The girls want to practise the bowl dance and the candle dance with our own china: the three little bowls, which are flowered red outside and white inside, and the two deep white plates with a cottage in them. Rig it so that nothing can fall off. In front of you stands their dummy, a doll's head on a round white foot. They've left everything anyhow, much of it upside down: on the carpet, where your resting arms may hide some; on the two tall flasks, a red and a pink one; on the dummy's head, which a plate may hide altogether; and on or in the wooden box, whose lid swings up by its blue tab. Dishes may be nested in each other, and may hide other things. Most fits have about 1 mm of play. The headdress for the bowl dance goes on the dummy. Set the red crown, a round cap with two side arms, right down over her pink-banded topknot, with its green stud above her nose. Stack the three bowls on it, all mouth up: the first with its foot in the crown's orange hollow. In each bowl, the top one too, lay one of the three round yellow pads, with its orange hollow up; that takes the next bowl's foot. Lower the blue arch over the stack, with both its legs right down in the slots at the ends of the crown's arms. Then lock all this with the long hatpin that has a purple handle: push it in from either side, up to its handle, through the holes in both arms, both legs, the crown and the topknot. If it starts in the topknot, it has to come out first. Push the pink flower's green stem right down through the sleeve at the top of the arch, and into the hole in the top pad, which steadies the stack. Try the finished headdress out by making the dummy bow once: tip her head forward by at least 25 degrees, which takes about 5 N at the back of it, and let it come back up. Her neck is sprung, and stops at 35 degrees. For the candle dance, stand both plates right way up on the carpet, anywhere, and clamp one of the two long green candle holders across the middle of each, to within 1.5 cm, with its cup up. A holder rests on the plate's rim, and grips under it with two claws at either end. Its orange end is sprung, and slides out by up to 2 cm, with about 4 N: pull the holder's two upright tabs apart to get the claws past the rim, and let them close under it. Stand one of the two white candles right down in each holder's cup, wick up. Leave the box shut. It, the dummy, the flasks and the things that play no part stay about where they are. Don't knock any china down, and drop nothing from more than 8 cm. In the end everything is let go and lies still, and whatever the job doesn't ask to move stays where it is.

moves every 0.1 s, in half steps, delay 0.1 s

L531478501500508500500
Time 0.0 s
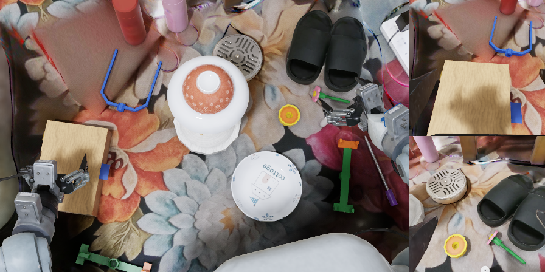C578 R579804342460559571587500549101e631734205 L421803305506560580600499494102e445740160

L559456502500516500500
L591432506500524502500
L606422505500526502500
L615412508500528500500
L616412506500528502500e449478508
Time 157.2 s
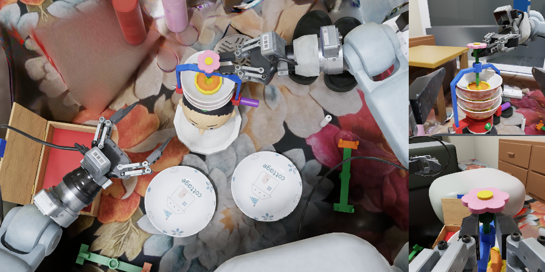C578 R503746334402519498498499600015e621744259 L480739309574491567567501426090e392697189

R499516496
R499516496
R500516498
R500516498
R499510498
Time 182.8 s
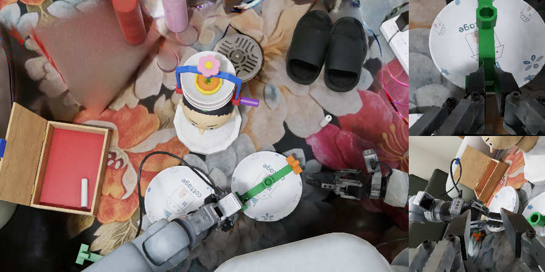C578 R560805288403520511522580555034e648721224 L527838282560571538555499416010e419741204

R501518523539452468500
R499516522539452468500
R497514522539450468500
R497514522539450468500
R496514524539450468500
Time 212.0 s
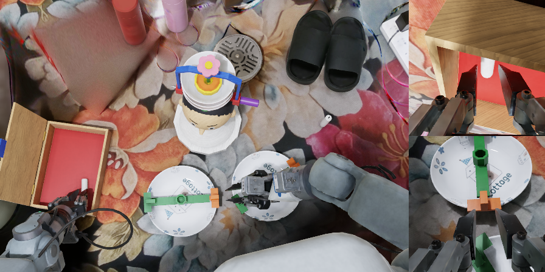C578 R517836281429570496493499600022e632740236 L424851287513585551402517496023e396712201

L502518507
L500508500
hold
L503502497
L503502497500502502477
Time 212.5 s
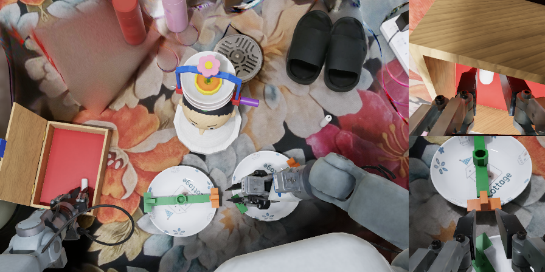C578 R517836281429570496493499600022e632739236 L425854289513585551402517496023e397715203

L502502499500500500477
L502502499500500500486
L502502499500500500486
L502502499500500500486
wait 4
R523476506500502500500 L499470506
R547452509500504500500 L497436512
R584460537500518498500 L502410517497496495490
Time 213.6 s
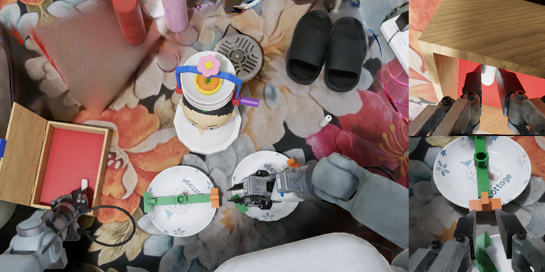C578 R519833282429570496494500600022e635737235 L425851288512586550401516497015e396713202

R602478554500530500500 L513402524496494491490
R617496562500536498500 L544414513485478476490
R618502564501538496500 L568426500475462461490
R616504563500538498506 L583448498470460456490
R620504564500538498506 L577468498470460456490
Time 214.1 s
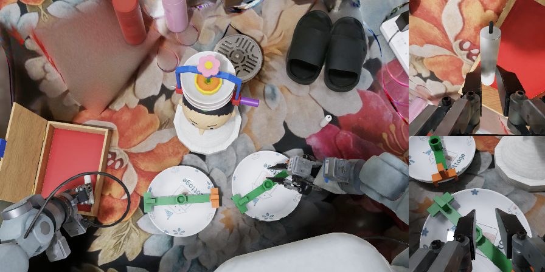C578 R544828296430570516523500597023e646724229 L434832288522589539410534472015e392702199

R622506565500540498506 L575484498470458456490
R622504565500540498500 L574492493468456455490
R621506563501538496500 L569496494467458457490
R622504565501538496500 L568496492465458457490
R620504566500538498500 L568498490466456455490e517538498
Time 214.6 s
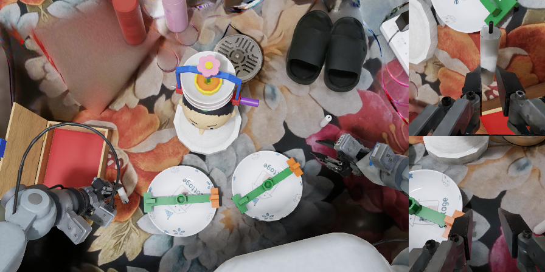C578 R573829312440570540555500583029e650717222 L454828286546585525449549429015e393707201

R618506566500538498500e493506478 L566500490467456457490e518540492
R571522556500526498500e482530491 L569502486465456457490
R522538545499512498500 L569502488466456455490
R499524529 L564502489466456455490
R503506513 L563504485465456457490
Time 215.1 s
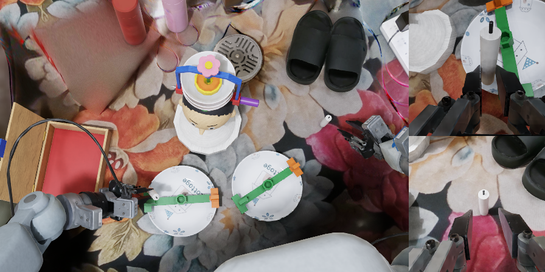C578 R589833325451570551572500569029e647721220 L473827284569568524502532405015e398716201

R506502501 L563504487467458459490
R504502501 L563506485468460461490
R504502501 L539526491480474474490
R504502501 L518546494489486487490
L500534500495494495490
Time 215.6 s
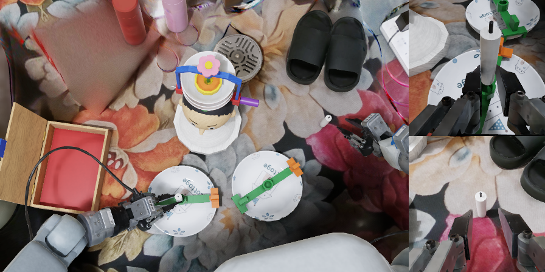C578 R590833326451570552572499569029e647722221 L487830282580551533538502407015e404725198

L497514497
L496502501
hold
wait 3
L501502504501500502490
L501508504
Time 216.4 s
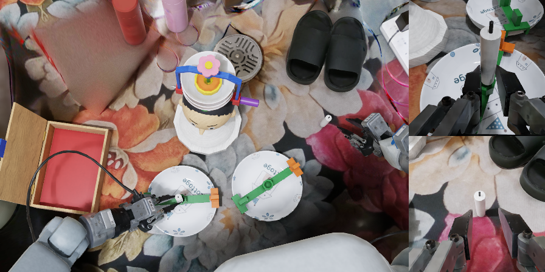C578 R590833326451570552572499569029e647722221 L487834281580550534539500408015e406728199

L501506502
hold
L498506501
L500510502
L500512500
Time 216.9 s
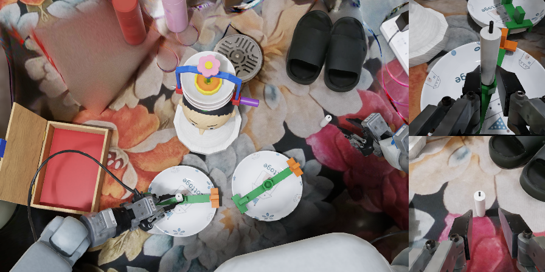C578 R590833326451570552572499569029e647722221 L487835282579551534539500408015e407729199

L500512498
L500512498
L498514500
L498516500
L500516500
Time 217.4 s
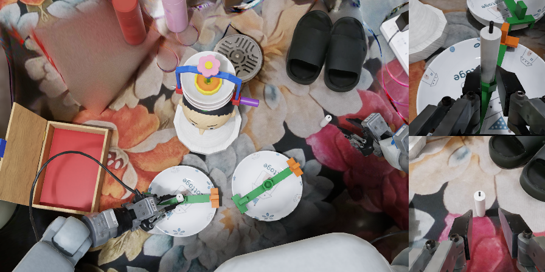C578 R590833326451570552572499569029e647722221 L487838282579550534539500408015e408731200

L500514500
L500508500
L499504498
L500500500
hold
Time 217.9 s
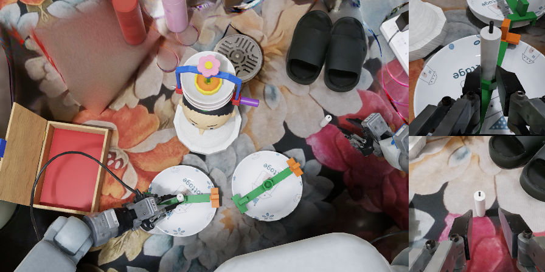C578 R590833326451570552572499569029e647722221 L488840282580550534539501408015e409732201

hold
hold
hold
L498500500500500500514
L498500500500500500510
L500500500500500500508
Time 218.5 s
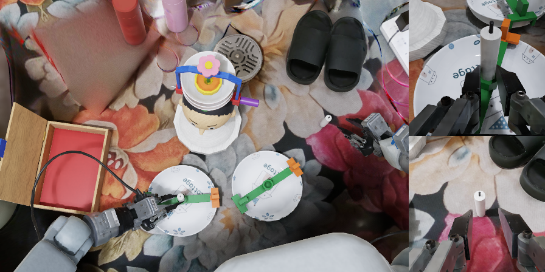C578 R590833326451570552572499569029e647722221 L488840282579550534539500408020e409732201

hold
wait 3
L478488490
L459474482
L450470477
L458470479
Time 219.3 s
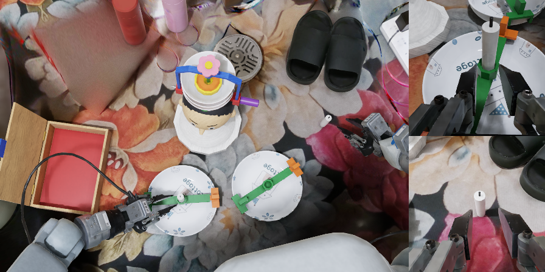C578 R590833326451570552572499569029e647722221 L482837280579551534539501408024e407728199

L478482488
L495494497
L504496499
hold
hold
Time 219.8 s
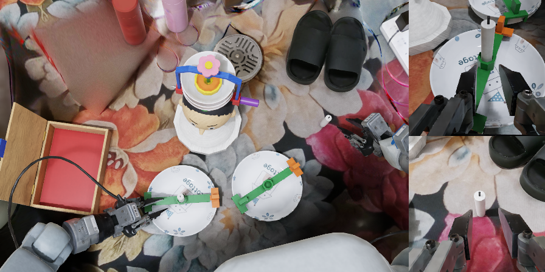C578 R590833326451570552572499569029e646723221 L478834278579551534539501408024e404724197

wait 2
R484518504502516500500
R469534509501532502500
R456542512499522504500
R464538528500508502500
R485528535
R489522520
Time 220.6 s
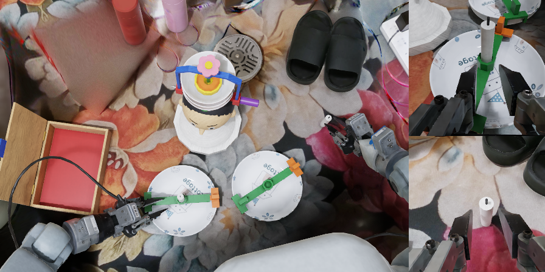C578 R583842330459570558582500558029e638732219 L478833278579551534539501408024e404724197

R494514507
R497504503
R500500500500500500470
R498500500500500500470
R498500500500500500480
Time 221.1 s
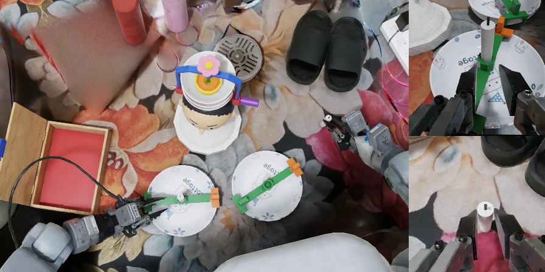C578 R583844332459570558582499558017e637734221 L478833278579551534539501408024e403724197

R498500500500500500485
R498500500500500500485
R498500500500500500485
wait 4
R495472495 L477480492500498500500
R490446489 L452458486500494500500
R467430467502496500490 L417446494499476504500
R445432445502492500490 L404442507499460506500
